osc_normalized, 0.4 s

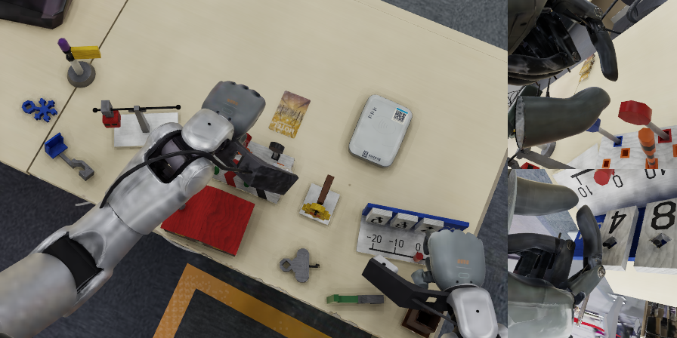R 443 -182 65, 2 2 -100, 74 67 3, 4, tips -32 155 33, -8 153 79, -19 121 31, -40 123 35, -59 115 34. L 476 185 134, 2 18 -98, -100 6 -1, 14, tips 45 -121 82, 40 -144 117, 16 -111 61, -1 -116 67, -23 -112 66. Camera 140 -5 1228, 25 13 -96, 47 -88 0

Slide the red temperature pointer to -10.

[0.008, -0.034, -0.038, -0.128, -0.044, 0.012, 0.97, 0.000, 0.000, 0.000, 0.000, 0.000, 0.000, 0.000, 0.000, 0.000, 0.000, 0.000, 0.000, 0.000, 0.000, 0.000, 0.000, 0.000, 0.000, 0.000, 0.000, 0.000, 0.57, 0.000, 0.000, 0.000, 0.000, 0.000, 0.000, 0.000, 0.000, 0.000, 0.000, 0.000, 0.000, 0.000, 0.000, 0.000]
